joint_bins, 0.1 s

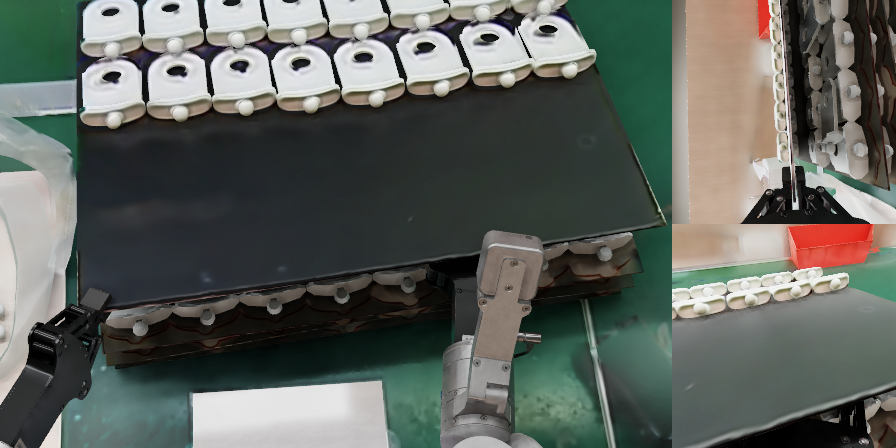R joints -10 1 -27 -89 5 0 -39, 481 -129 90, 95 -20 -22, -21 -98 -1, 70. L joints 24 15 -8 -104 71 -34 -4, 420 201 140, 86 -47 -17, -20 0 -98, 4. Camera 118 40 905, 42 -5 -91, -11 -99 0

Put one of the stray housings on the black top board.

130 131 125 128 133 128 124 254 128 128 128 128 128 128 128 0
